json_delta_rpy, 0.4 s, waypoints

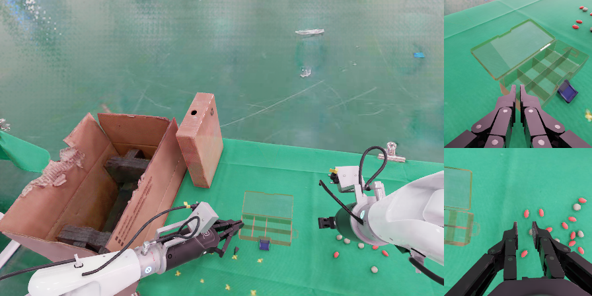R 563 -98 75, 42 7 -90, 19 -98 1, 21. L 532 140 40, 64 -57 -52, -67 -74 0, 4. Camera 227 28 725, 62 24 -75, 22 -97 -12

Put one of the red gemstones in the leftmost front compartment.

{"right": {"position": {"x": 29.5, "y": -5.4, "z": -61.6}, "rotation": {"roll": 0.9, "pitch": -2.6, "yaw": -0.9}, "grip": 0.21}, "left": {"position": {"x": -3.1, "y": 1.3, "z": -5.8}, "rotation": {"roll": 0.6, "pitch": 0.6, "yaw": 0.0}, "grip": 0.03}}
